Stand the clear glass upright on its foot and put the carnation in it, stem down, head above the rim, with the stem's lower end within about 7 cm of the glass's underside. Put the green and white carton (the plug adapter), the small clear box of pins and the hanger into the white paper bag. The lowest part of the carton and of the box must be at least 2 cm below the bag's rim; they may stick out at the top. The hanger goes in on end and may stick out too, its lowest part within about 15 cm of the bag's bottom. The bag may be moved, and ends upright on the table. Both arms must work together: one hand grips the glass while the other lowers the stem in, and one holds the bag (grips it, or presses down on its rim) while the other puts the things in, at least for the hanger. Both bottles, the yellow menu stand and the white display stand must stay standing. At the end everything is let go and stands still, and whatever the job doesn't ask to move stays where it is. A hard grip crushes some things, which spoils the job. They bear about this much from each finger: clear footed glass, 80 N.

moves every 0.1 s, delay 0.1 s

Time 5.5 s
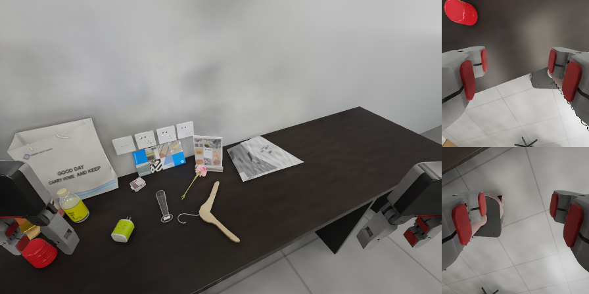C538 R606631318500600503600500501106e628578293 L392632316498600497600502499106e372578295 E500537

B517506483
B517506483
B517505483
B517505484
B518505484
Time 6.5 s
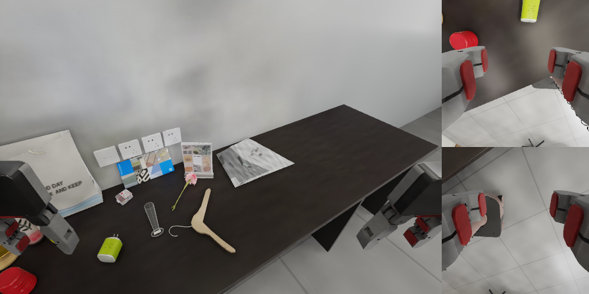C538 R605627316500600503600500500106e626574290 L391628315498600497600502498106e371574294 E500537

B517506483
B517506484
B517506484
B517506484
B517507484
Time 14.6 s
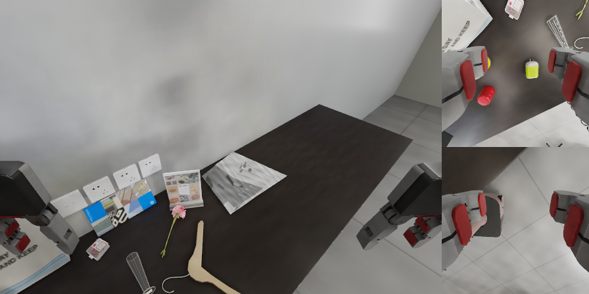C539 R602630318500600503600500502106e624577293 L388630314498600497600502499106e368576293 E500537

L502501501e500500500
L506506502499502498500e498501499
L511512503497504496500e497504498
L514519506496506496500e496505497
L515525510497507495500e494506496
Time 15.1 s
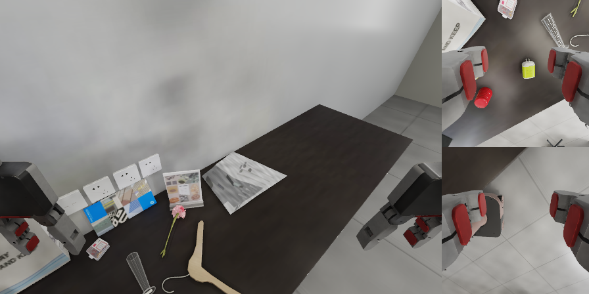C539 R602630318500600503600500502106e624577293 L393635316503600494600497493106e367578292 E500537

L512530514498508495500e492508494
L508535518499508496500e492508494
L502540521500509497500e492508494
L495543524502510499500e492508493
L487545525503510501500e492508493
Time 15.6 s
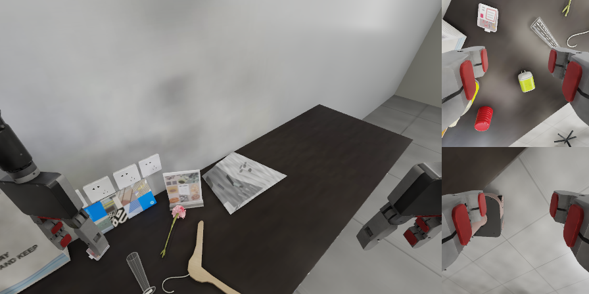C539 R602630318500600503600500502106e624577293 L397654327509599493597490476106e364581289 E500537

L480545524504511502500e493508493
L475542522504511503500e493507493
L473538519503511504500e495505495
L475531514503509505500e496504496
L480523510502507504500e497504496
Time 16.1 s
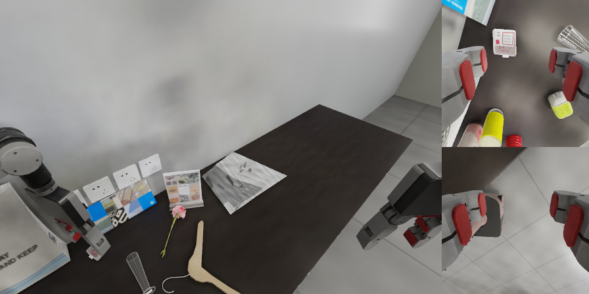C539 R602630318500600503600500502106e624577293 L385674339503600499590497457105e361585286 E500537

L487514505501505502500e498502498
L495505502e499501499
hold
hold
hold
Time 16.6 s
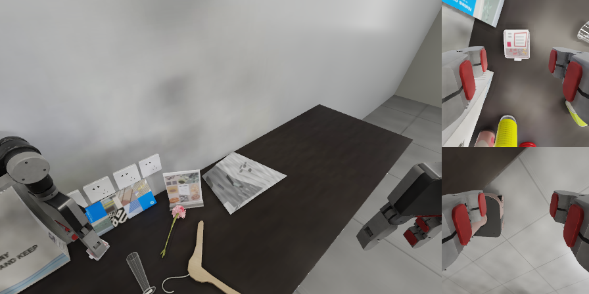C539 R602630318500600503600500502106e624577293 L382678340501600500588499453104e360585286 E500537

hold
hold
hold
hold
hold
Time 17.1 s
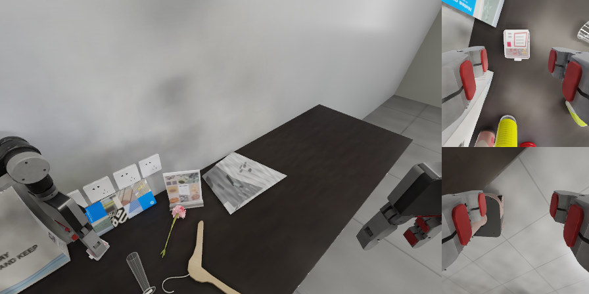C539 R602630318500600503600500502106e624577293 L382678340501600500588499453106e360585286 E500537

hold
hold
hold
hold
hold
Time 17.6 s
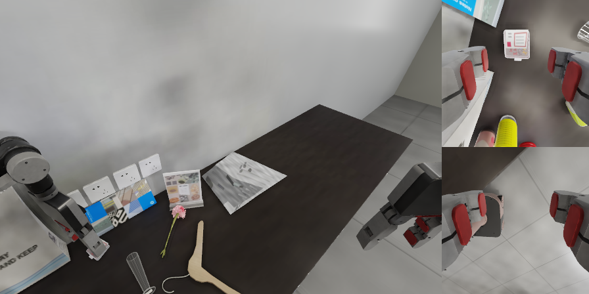C539 R602630318500600503600500502106e624577293 L382678340501600500588499453106e360585286 E500537

hold
hold
hold
hold
hold
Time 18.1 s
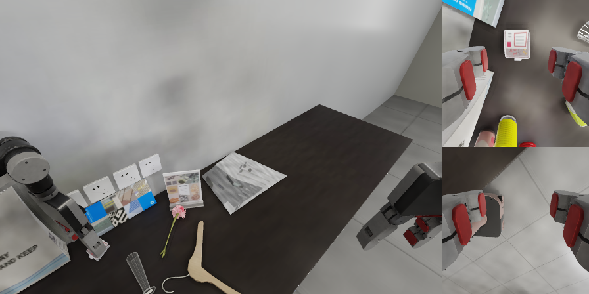C539 R602630318500600503600500502106e624577293 L382678340501600500588499453106e360585286 E500537

hold
hold
hold
hold
hold
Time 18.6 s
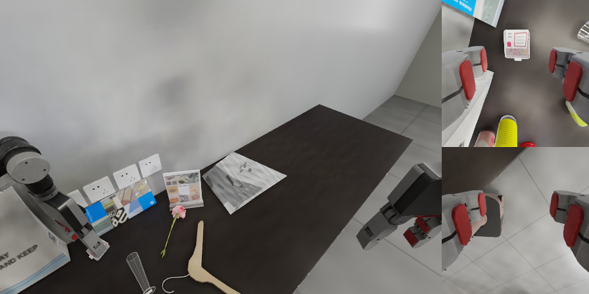C539 R602630318500600503600500502106e624577293 L382678340501600500588499453105e360585286 E500537

hold
hold
hold
hold
hold
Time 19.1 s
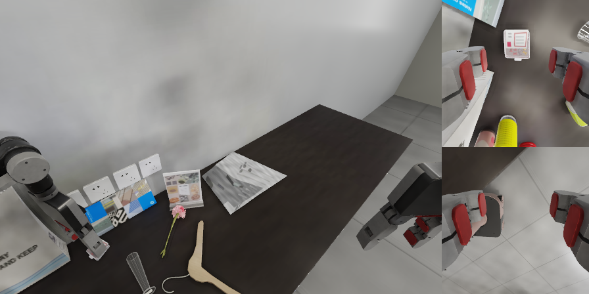C539 R602630318500600503600500502106e624577293 L382678340501600500588499453104e360585286 E500537

hold
hold
hold
hold
hold
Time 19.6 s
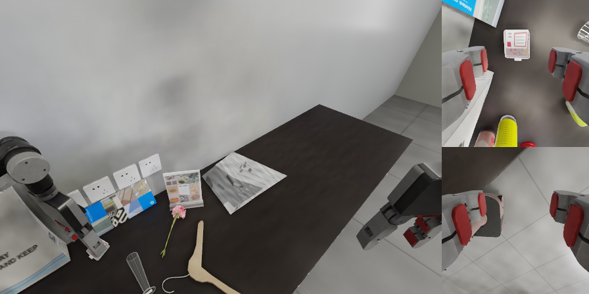C539 R602630318500600503600500502106e624577293 L382678340501600500588499453105e360585286 E500537

hold
hold
hold
hold
hold
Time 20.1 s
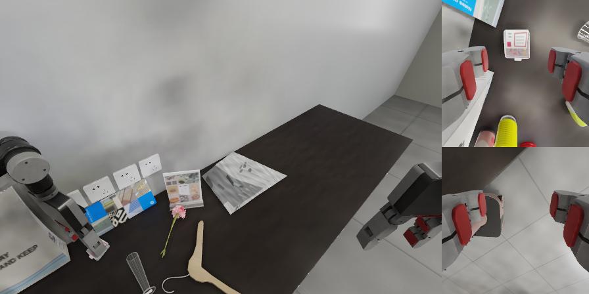C539 R602630318500600503600500502106e624577293 L382678340501600500588499453106e360585286 E500537

hold
hold
hold
hold
hold
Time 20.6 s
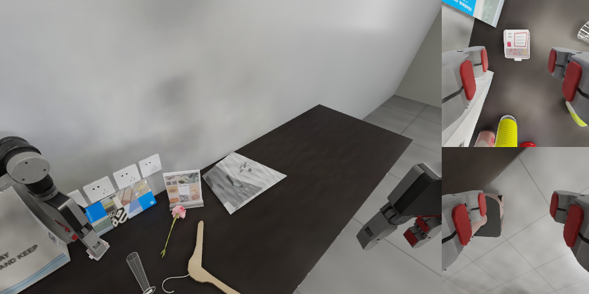C539 R602630318500600503600500502106e624577293 L382678340501600500588499453106e360585286 E500537

hold
hold
hold
hold
hold
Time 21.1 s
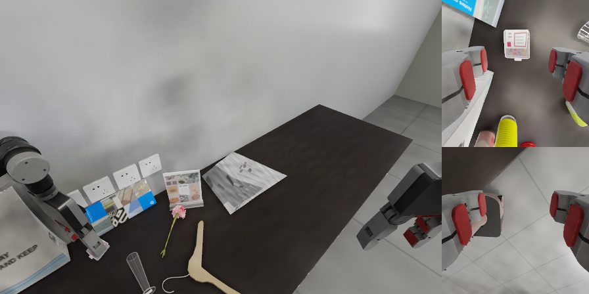C539 R602630318500600503600500502106e624577293 L382678340501600500588499453106e360585286 E500537

hold
hold
hold
hold
hold
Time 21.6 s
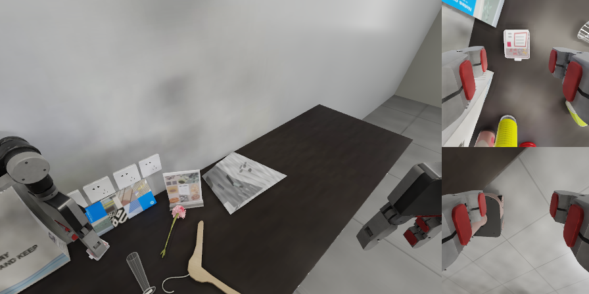C539 R602630318500600503600500502106e624577293 L382678340501600500588499453104e360585286 E500537

hold
hold
hold
hold
hold
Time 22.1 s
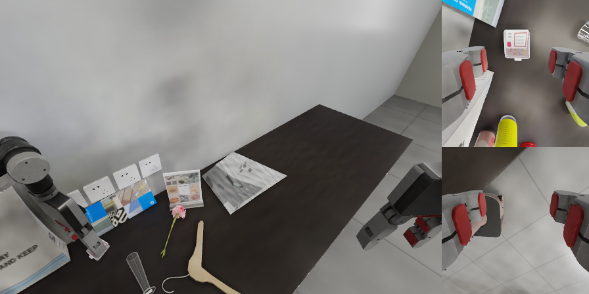C539 R602630318500600503600500502106e624577293 L382678340501600500588499453104e360585286 E500537

hold
hold
hold
hold
hold
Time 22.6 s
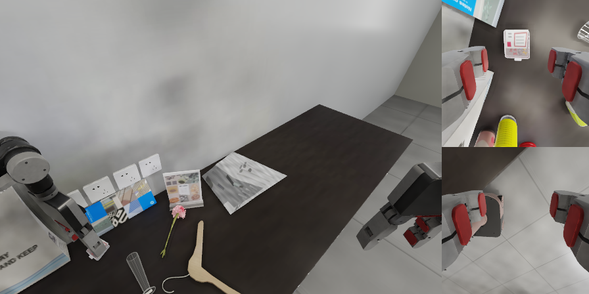C539 R602630318500600503600500502106e624577293 L382678340501600500588499453106e360585286 E500537

hold
hold
L500504500500500500473
L500508500500500501471
L500509500500500501507
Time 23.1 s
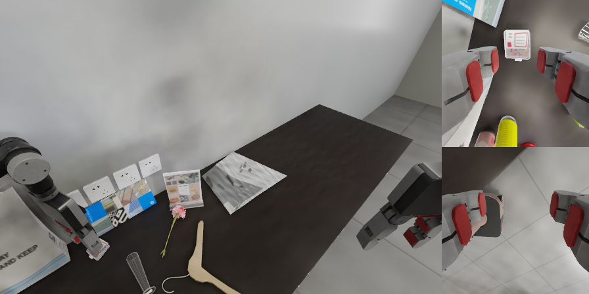C539 R602630318500600503600500502106e624577293 L382679341500600500588500453078e360586285 E500537

L500509500
L500509499
L500509499
L500508500
L500507500
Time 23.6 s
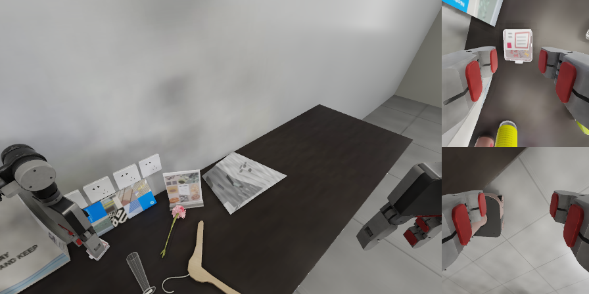C539 R602630318500600503600500502106e624577293 L382684341500600500588500453075e361588285 E500537

L500506500
L500505500
L500505500
L500505499
L501504499
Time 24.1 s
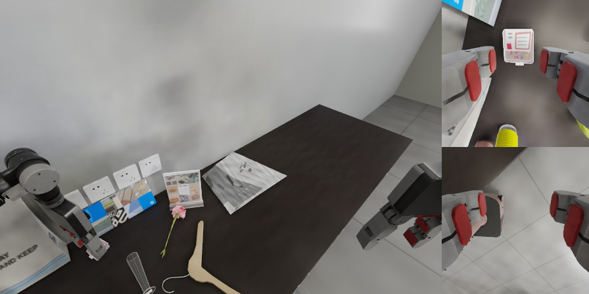C539 R602630318500600503600500502106e624577293 L382687341500600500588500453074e361589285 E500537

L501504500
L500504500
L500503500
L500502500
L500502500
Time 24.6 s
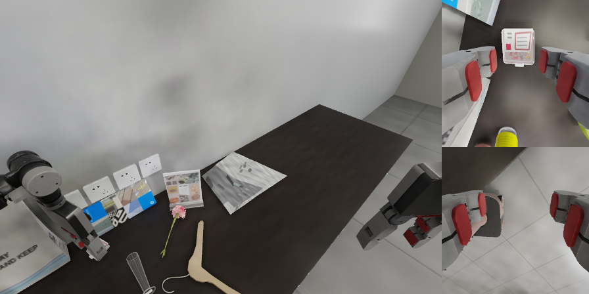C539 R602630318500600503600500502106e624577293 L382688341500600500588500453078e361590284 E500537

L500503499
L500503500
L500503500
L500502500
L500502500
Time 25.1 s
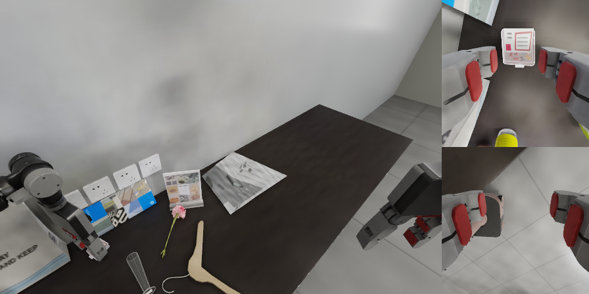C539 R602630318500600503600500502106e624577293 L382689341500600500588500453076e361590284 E500537

L500502499
L500502499
L500503500
L500502500
hold
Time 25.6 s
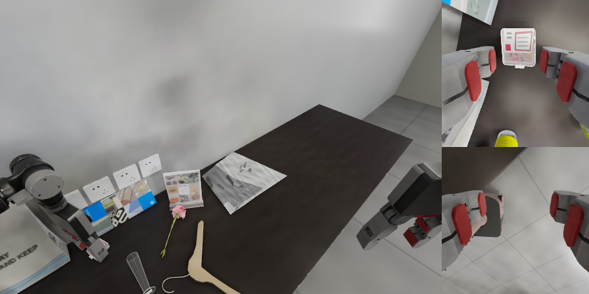C539 R602630318500600503600500502106e624577293 L382691341500600500588500453074e362591284 E500537

hold
hold
hold
hold
hold
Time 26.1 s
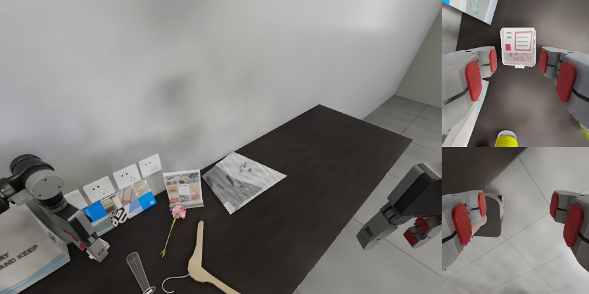C539 R602630318500600503600500502106e624577293 L382691341500600500588500453078e362591284 E500537

hold
hold
hold
hold
hold
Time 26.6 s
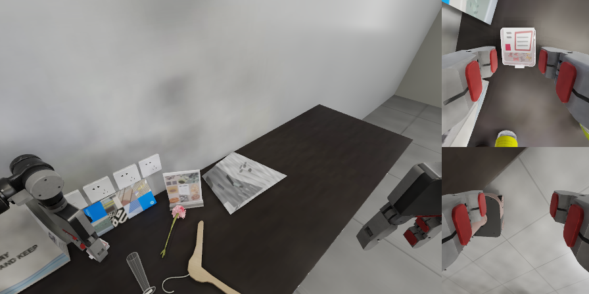C539 R602630318500600503600500502106e624577293 L382691341500600500588500453075e362591284 E500537

hold
hold
hold
hold
hold
